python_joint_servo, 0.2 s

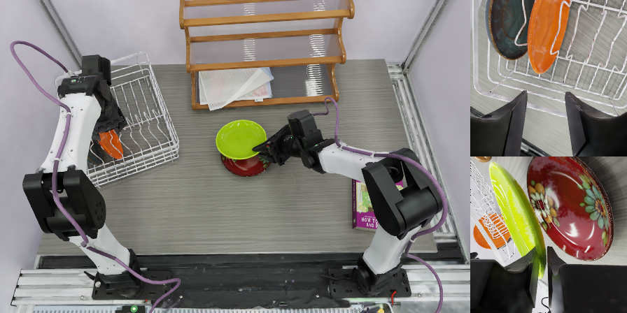R joints 26 101 54 5 -15 79, 363 -36 81, 52 56 -65, -48 -44 -76, 7. L joints 4 99 94 -63 -20 -25, 368 375 187, 33 35 -88, 56 -82 -12, 42. Camera -154 5 958, 49 3 -87, 0 -100 -4
right.servo_j([0.458, 1.755, 0.936, 0.080, -0.265, 1.374])
right.gripper.move(0.007)
left.servo_j([0.078, 1.731, 1.643, -1.097, -0.341, -0.432])
left.gripper.move(0.042)

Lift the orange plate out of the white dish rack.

right.servo_j([0.433, 1.716, 0.895, 0.025, -0.292, 1.282])
right.gripper.move(0.000)
left.servo_j([0.079, 1.766, 1.607, -1.035, -0.514, -0.420])
